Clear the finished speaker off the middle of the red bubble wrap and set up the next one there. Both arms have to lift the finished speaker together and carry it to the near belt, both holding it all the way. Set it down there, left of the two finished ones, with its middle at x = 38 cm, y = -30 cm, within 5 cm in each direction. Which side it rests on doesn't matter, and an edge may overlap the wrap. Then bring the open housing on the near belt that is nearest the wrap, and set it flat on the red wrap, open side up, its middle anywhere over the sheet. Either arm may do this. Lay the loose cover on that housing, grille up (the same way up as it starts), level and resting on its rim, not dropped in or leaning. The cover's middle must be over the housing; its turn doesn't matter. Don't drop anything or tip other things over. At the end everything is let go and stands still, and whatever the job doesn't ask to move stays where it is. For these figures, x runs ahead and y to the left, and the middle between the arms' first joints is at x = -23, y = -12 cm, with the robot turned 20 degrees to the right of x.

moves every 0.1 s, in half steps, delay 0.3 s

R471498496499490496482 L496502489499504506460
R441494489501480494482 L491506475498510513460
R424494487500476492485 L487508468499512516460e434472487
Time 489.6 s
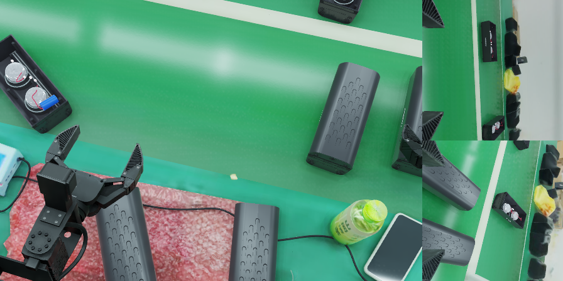C571 R595693328489557581599501512108e583678202 L454696324528529592596502470109e415685184

R424496485498476492493 L485508468497512517460e432468487
R422496485498474492500 L487508468497512517460
R425498484498474492500 L487508468499512516460
R424498485500474492500 L487508466499514516460
R424496485500476492500 L487508466497514517466
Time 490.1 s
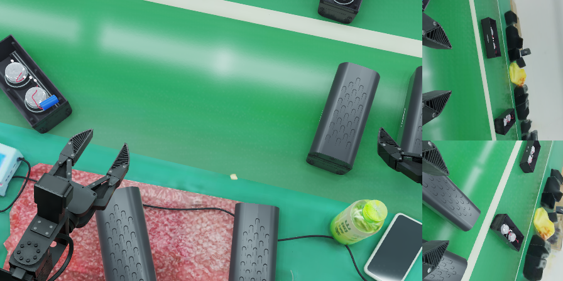C571 R580692325479558579596496529090e586677200 L452697318532533589592512462055e405681182

R423498483498474492500 L485508466498512519479
R423498483498474492500 L485508464498512519493
R432496485500476492500 L487508466497512517500
R429500482500474492500 L487506466499514516500
R429502480500472490500 L487508464499514516500
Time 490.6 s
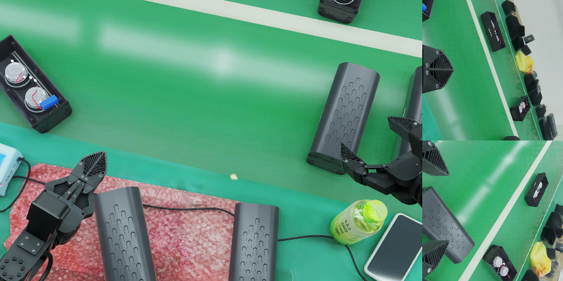C571 R560691321466561571586490550090e590675200 L449699309537540584583526451000e394672177

R433502481500476492500 L485510466497512517500
R435502480502476491500 L487508466497512517500
R430506477500472492500 L487506464498514519500
R438506478500474492500 L487508466497512517500
R440506477500476492500 L487508466497512517500
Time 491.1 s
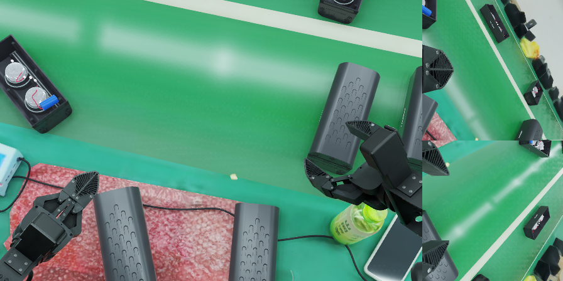C571 R545692317456564564574485566090e593672201 L446701302540546579573536442000e386664174

R434510474500474490500 L486508462498514519500
R440510475500476492500 L487508468499514516500
R442510475500474492500 L487508466499514515500
R437514472500472492500 L484510462498514519500
R444512474500476492500 L487510466497512517500
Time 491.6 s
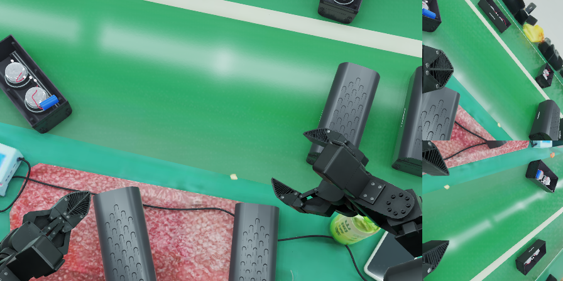C571 R529694311448567553556480580090e596668205 L443702294541553574560546434000e379654171

R447516472500476492500 L489510465497512515500
R443518471500474492500 L487512464498514519500
R449518471498478492500 L489510467497512517500
R447518472500476492500 L491514465497512515500
R441518469500472492500 L489520464497514517500
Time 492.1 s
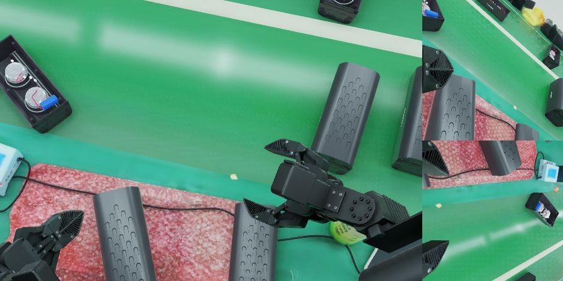C571 R515698304442571541535477591090e597666209 L440704285541560569544553428000e376644168

R447518472498476492500 L489520467497512517500
R447518472500476492500 L492530469497512515500
R441520469500472492500 L496542468497512515500
R447518470500476492500 L494542471496510513500
R450520473500478492500 L500538482497506507500
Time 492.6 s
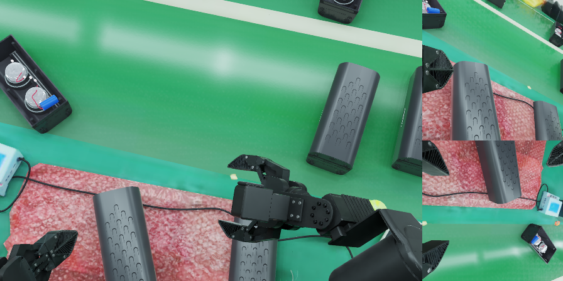C571 R502703296440575528514476596090e595664216 L437708278539567563528557423000e373636167

R445526468500476492500 L505536493
R443528469499476494500 L505536497
R450536473499478494500 L502520498
R457540480501484494500 L500508498
R464538481499488496500
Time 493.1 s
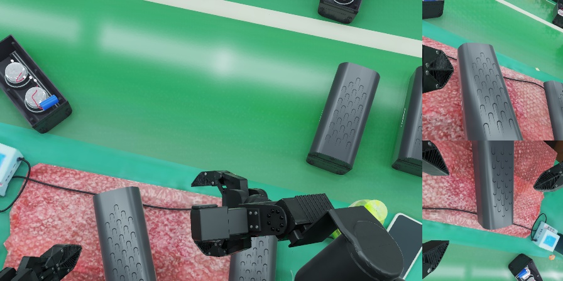C571 R488708289441579515492476597090e590664223 L437717273538570560519558421000e370634170

R468528484500490498500
R482518493500494498500 Le507508493
R487516495 Le507508493
R489518498
R489518496502498500500
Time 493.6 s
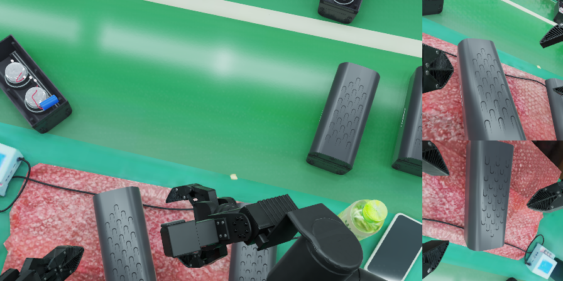C571 R479717284442581508480477595090e584665226 L437719273538570560519558421000e370635171

R491518494
R491516494
R491516496
R491516496500498500500
R493512495
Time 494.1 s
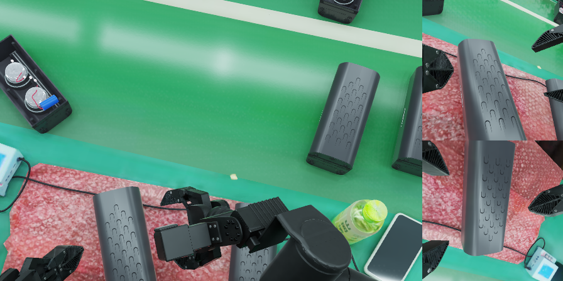C571 R477720283443582508479476595090e582667227 L437719273538570560519558421000e371636170

R497508496
hold
hold
hold
hold
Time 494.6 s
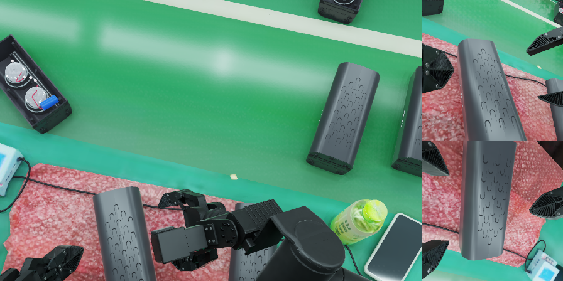C571 R476723283443582507478476595090e581667227 L437719273538570560519558421000e371636171

R495516497 L502514500500500502500
R489532496 L506530501
R484546489498498498500 L510544500
R477548488 L513548502
R475548489 L515552501
R473550487 L515550501
R469542486 L521542504
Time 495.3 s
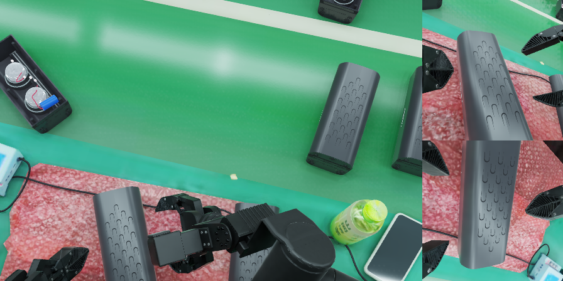C571 R474729282443582507477476594090e579669226 L439725273537571560519558421000e371639174

R464534485 L530534508
R463518487 L535518509
R462508485 L536504509
R462496481 L536494505
R465490478497494507500 L531488500501504496500
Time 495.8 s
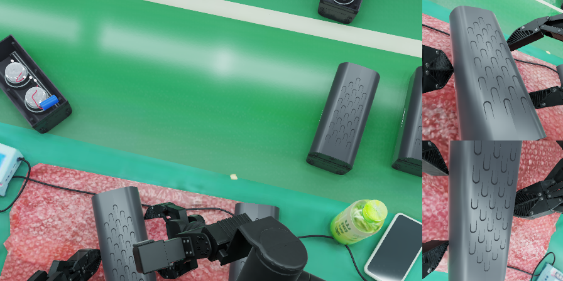C571 R467740281444583508478476595091e573673226 L443737274536571560519558421000e372648179

R464486474497492507500 L525486495501506496500
R466486474497492507500 L525486495501506494500
R467470476497494507500 L528470496501506494500
R469454478497494507500 L531454500503506493500
R471426485500496508500 L535428511503508493500
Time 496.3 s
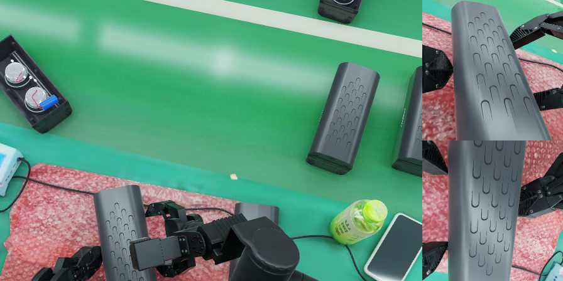C571 R467742282446584509480477595093e571673226 L443738275533572561518558421000e373650181

R476408491500498508500 L538412517503512493500
R488402511502502508500 L549404539505516493500
R501406526502504508500 L560406555505518493500
R509430537502504508500 L567428568507518493500
R510456539502504508500 L567454568507518493500
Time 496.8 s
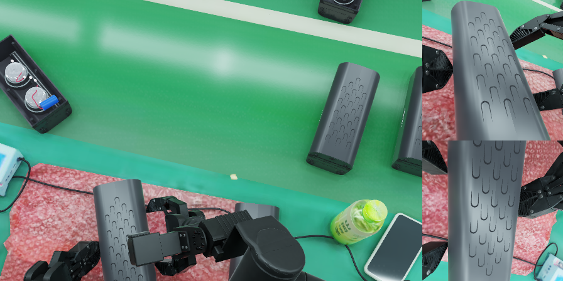C571 R469732283447584510483478596093e572672227 L444728277535574558515557419000e371648183

R509474533499502506500 L563472561505516493500
R507478533499502506500 L563476561503516495500
R509482535499502506500 L564478563503516495500
R507484535501502506500 L564480563505514495500
R507486537501502506500 L565480562505514493500
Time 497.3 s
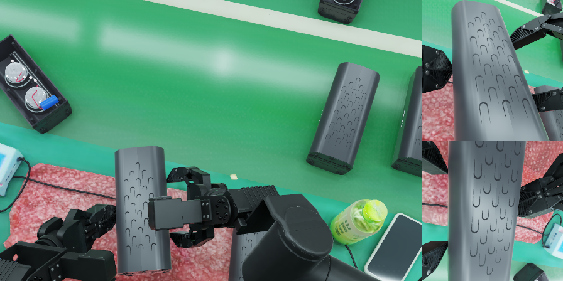C571 R479723296448584516493477597093e576668230 L454720293541573554508557418000e371654198

R505486538499502506500 L567480562505516493500
R505486538499502506500 L565480562505516495500
R503484536499502506500 L567480562505516495500
R502484538499502506500 L567482562505516493500
R497484537499502506500 L565480560505516493500
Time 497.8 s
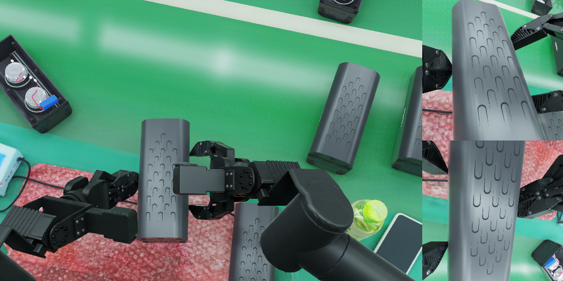C571 R489723309449584521502477597093e577666231 L463720308546573550501556417000e378663214

R495484538499502506500 L565482558503514495500
R495484538502500508500 L569482560503514495500
R496484540502500508500 L569482558503516495500
R496484540499502506500 L568482556503516495500
R494482542501502506500 L571482557503516493500
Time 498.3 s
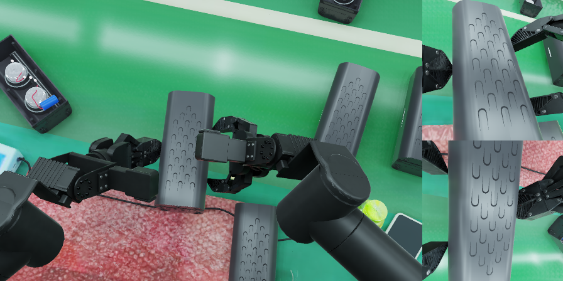C571 R499723323452584526511477597093e576664234 L474721326550573546493557418000e389669229

R493480544502502508500 L572484555503516493500
R491486545502502508500 L572488553503516495500
R489488547502502508500 L572492553503516495500
R489488545502500508500 L573494549503516493500
R484504540502500508500 L567510542503514493500
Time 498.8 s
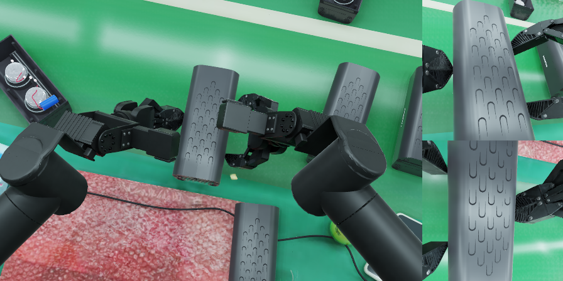C571 R509725336454584530520477595093e573661238 L484721342554573542486557419000e402670243

R479520537504498507500 L564526536503512493500
R473526530501498506500 L563532528501512496500
R464504515501496506500 L553508510501510496500
R455502509504494507500 L545506499501508494500
R454510507504492507500e476488515 L544514495503508493500
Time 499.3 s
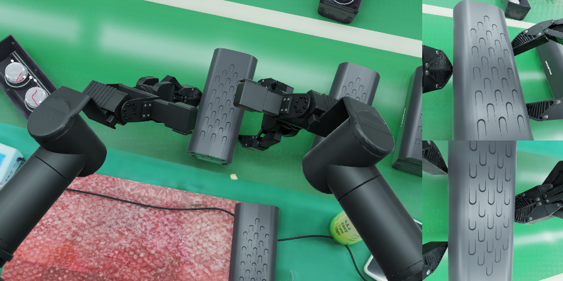C571 R516731346456584532526477594093e568659242 L491728354557573538481557420000e414668254

R454514503501492506500e473488518 L547520493501508494500
R456506505503490505500 L547510491501508494500
R450500506504492507500 L545504491503508493500
R449496502504492507500 L544502487503508493500
R447492502503492505500 L542500485501508494500
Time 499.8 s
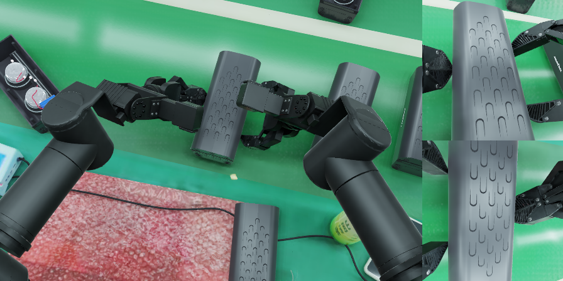C571 R518739348457584533527478594093e563657245 L493735357557573538480557420000e421666258

R449492502504492507500 L544500485501508494500
R449492502504490507500 L544502485501508496500
R449492502504490507500 L544502485501510496500
R447488502503492505500 L544498483501510494500
R447484500503492505500 L543494481501508494500
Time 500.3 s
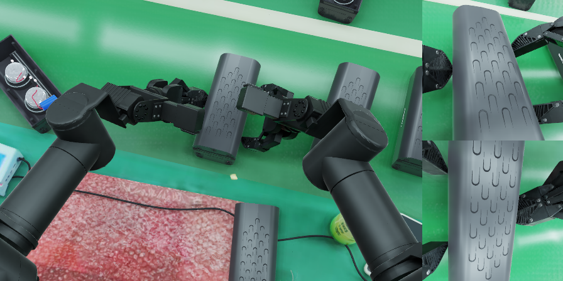C571 R518743349456584533527478594093e559657247 L494739358557573538480557420000e424666259

R449482500504492507500 L543492481501508494500
R449482500504492507500 L543492481501508494500
R449480500504492507500 L543490481501508494500
R449480500504492507500 L541490482501508494500
R449480500504492507500 L541490482501508494500
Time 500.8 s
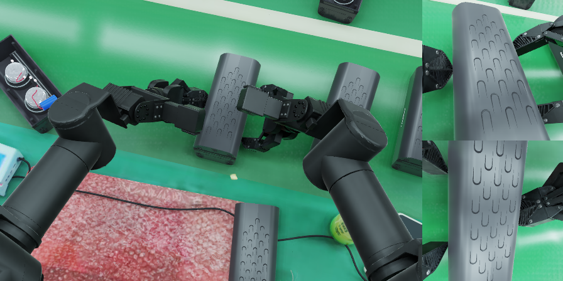C571 R518744349457584533527477594093e558657247 L494740358557572538480558421000e426665260

R449480500504492507500 L541490482501508494500
R449480500504492507500 L543490481501508494500
R449480500504492507500 L543490481501508494500
R449480500504492507500 L541490482501508494500
R449480500504492507500 L541490482499508494500
R449480500504492507500 L541490482499508494500
R478480492504492507515 L514490489501508494540
R507480484504492507515 L487490496501508494540
R505484487501494506513 L488488500501506496540
R520460476500498502506 L458464516502500500540
R531434459 L433446520500498500540
R530410447500504500500 L421424524502498500540
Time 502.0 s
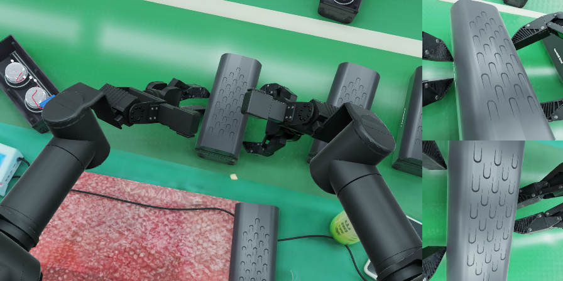C571 R518742347453582532524477594105e563658244 L494740356561571535478558421032e424665260

R511404441498506500500 L433414520502500502540
R491422443496512503500 L436430515504500509532
R494452448494520501500 L433452511505500515520
R492468449492520500500 L436468507504502518509
R493474453490522500500 L432482505505504524500
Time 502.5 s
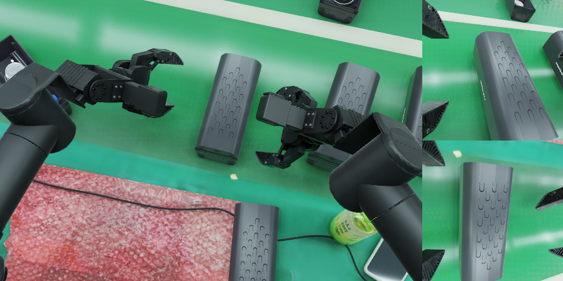C571 R523723335455583533530479593108e582659234 L477723361558573536476558422100e412661259

R493480454490528500500 L426488509507504527500
R491488463492522500500 L444494505506502521500
R486490462492520502500 L442500504505502524500
R492494459490528500500 L435506501506504529500
R489496467492520502500 L447502502506502521500
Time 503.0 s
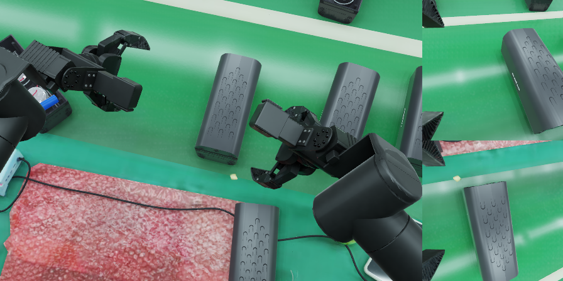C571 R523719324463586534548486587108e584662230 L461719362545581538464555425109e404657259

R485496468492520502500 L449504502504504522500
R496500462490528500500 L435508501505504527500
R485496468492520502500 L447504502504502522500
R503494473491526496500e528444539 L449504502504502522500
R506486468489536494500e514454538 L437506502505504527500
